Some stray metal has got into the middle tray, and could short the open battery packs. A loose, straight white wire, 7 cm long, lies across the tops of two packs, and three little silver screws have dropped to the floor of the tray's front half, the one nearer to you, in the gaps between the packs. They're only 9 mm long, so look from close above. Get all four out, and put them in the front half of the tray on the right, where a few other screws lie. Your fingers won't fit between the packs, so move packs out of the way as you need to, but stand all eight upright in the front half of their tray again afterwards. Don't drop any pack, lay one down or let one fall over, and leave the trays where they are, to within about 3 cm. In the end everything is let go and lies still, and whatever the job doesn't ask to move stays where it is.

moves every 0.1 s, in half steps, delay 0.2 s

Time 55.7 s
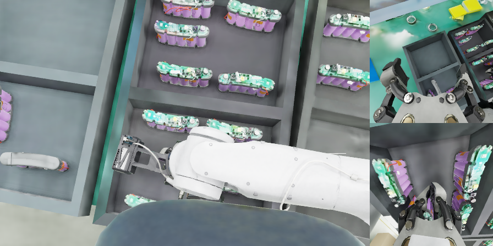C580 R489744268472596507528501596001e581670246 L406676332545560566584496445121e382676221

R504474499
R508450499
R546436495
R583436489502498502500
R625462483502496502500
R647488479
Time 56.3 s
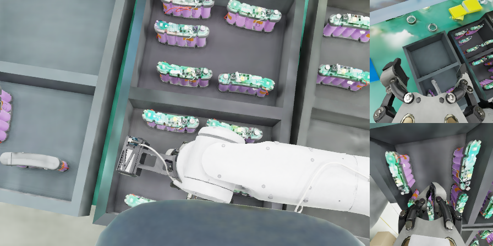C580 R494734266472596506527501596001e587666244 L406676332545560566584496445121e382676221

R658502474500500500500
R658502474500498500500
R660502473500498500500
R662502473
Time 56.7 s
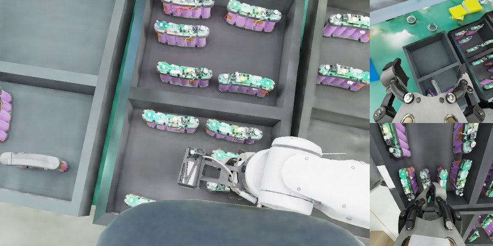C580 R521731261470595506522501597001e610658227 L406676332545560566584496445121e382676221

R660516473500502498500
R656532474502500500500
R632574476
R609608475498504498500
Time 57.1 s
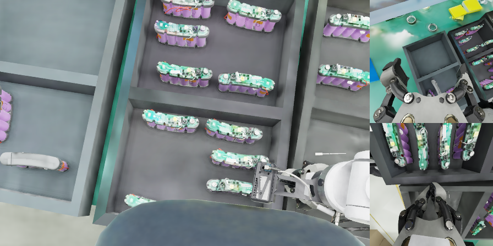C580 R551733256468595506518500598001e624648203 L406676332545560566584496445121e382676221

R563614476
R532608483
R505574491e491540518
R499546492e491532507
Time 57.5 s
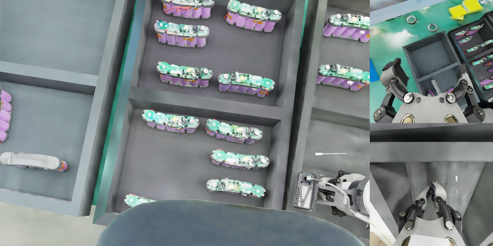C580 R570752253469595507519499598001e625647194 L406676332545560566584496445121e382676221

R495520497498500500521
R498508498498500500521
R500500502500500500516
hold
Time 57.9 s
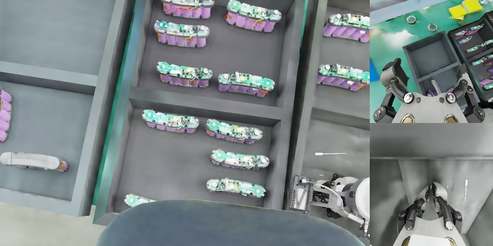C580 R570760252469595506519500598012e624652197 L406676332545560566584496445121e382676221

hold
hold
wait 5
R498478500500500500518
R498456500500500500518
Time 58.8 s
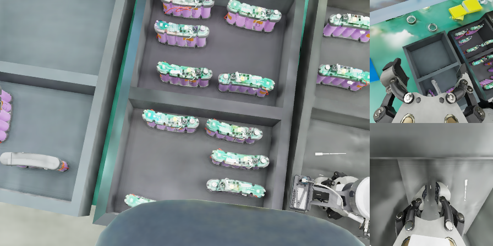C580 R570760252469595506519500598021e624651196 L406676332545560566584496445121e382676221

R493416517502500500511
R486388528
R465388564504498499500
R451402587504496497500
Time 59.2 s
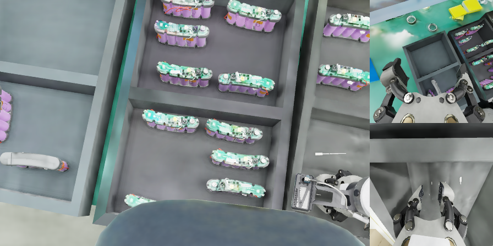C580 R569749252469595504519502598038e625649195 L406676332545560566584496445121e382676221

R430434610504496497500
R422462621504496497500
R416484624502496498500
R414492625502496498500e428550622
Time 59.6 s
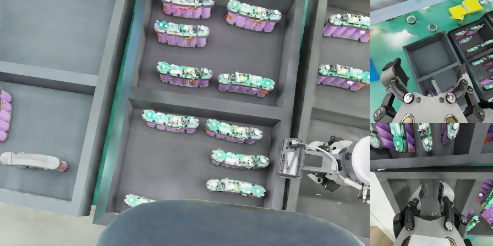C580 R559733269471596504518501598038e622650207 L406676332545560566584496445121e382676221

R414496623501496496500e415546618
R407498618
R414498610500496498500
R423494605
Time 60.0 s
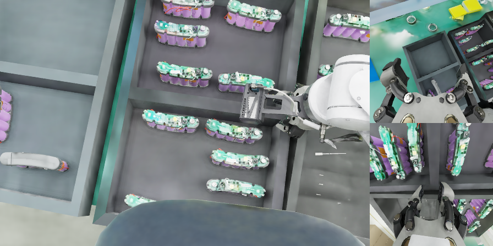C580 R544732293474596504517501599038e609658230 L406676332545560566584496445121e382676221

R446504571
R466512542
R487510518
R495504505
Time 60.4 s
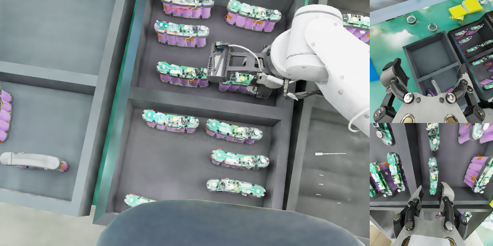C580 R531732311474597504515500599038e593659245 L406676332545560566584496445121e382676221

hold
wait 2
R502520498500498498500
R504540497
R503556495
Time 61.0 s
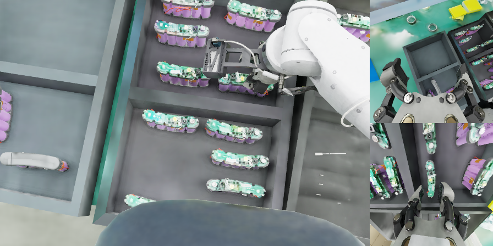C580 R530733312474597504515500599038e590660246 L406676332545560566584496445121e382676221

R501562496
R499546494
R499530494
R498512498498500498462
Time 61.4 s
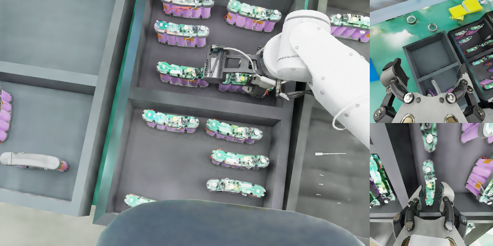C580 R531743312475597504515500599038e588663246 L406676332545560566584496445121e382676221

R500506498498500498462
R498500498500500500472
R498500498500500500472
R498502498500500500472
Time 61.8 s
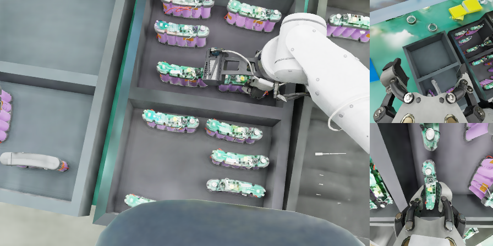C580 R531745312476597503515500599028e587664246 L406676332545560566584496445121e382676221

R498486498
R498468498
R499472504
R502484510
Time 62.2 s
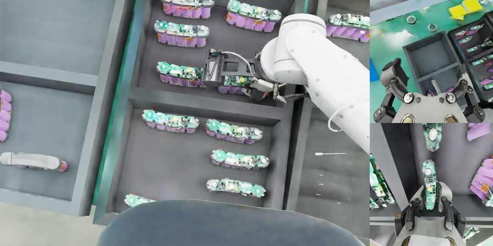C580 R531745311476597502515501599028e587664246 L406676332545560566584496445121e382676221

R501494506
R501494504
R501494504
R501494504
R501496504
